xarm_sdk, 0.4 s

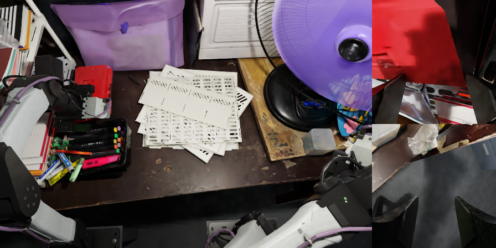R 101 -470 194, 35 -65 -68, -54 -73 42, 54. L 382 270 87, 21 -13 -97, -97 7 -22, 87. Camera 29 -64 821, 37 -2 -93, -5 -100 0
right.set_servo_cartesian([100.6, -470.3, 194.0, 148.2, -36.8, -15.8])
right.set_gripper_position(531)
left.set_servo_cartesian([381.8, 269.6, 86.5, -167.3, -6.6, -95.8])
left.set_gripper_position(847)

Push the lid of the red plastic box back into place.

right.set_servo_cartesian([100.8, -470.3, 193.9, 148.2, -36.9, -15.8])
right.set_gripper_position(533)
left.set_servo_cartesian([397.7, 268.2, 87.5, -167.1, -6.4, -95.7])
left.set_gripper_position(849)
